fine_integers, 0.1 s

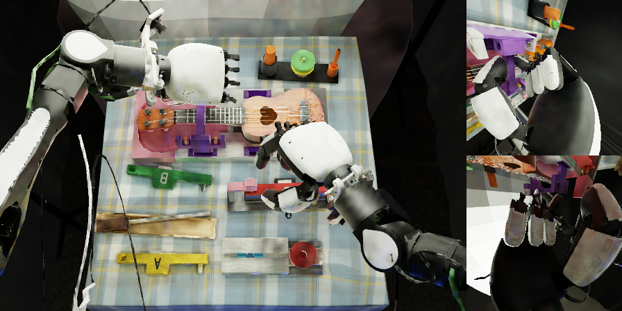R 392 -37 105, -12 87 -49, -98 -18 -9, 34, tips 41 104 71, 45 48 83, 26 79 3, 39 82 -12, 57 74 -22. L 553 74 83, 0 -4 -100, 3 -100 4, 13, tips 24 -92 78, 24 -56 82, 19 -76 14, 35 -76 4, 52 -75 -7. Camera 151 -9 869, 34 3 -94, 1 -100 -3
39176,-3691,10461,-17518,13804,9412,3402,4082,10402,7058,4487,4835,8259,2581,7932,341,3913,8190,-1214,5673,7368,-2156,55308,7375,8326,31016,459,-17,1268,2430,-9201,7819,2400,-5597,8225,1867,-7599,1421,3514,-7557,365,5176,-7482,-697

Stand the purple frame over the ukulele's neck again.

39175,-3717,10447,-17525,13813,9410,3095,4081,10419,7062,4487,4816,8265,2580,7932,340,3912,8190,-1214,5671,7368,-2159,55156,7375,7597,31019,361,-135,0,2432,-9204,7819,2400,-5598,8225,1867,-7599,1421,3514,-7557,365,5176,-7481,-697
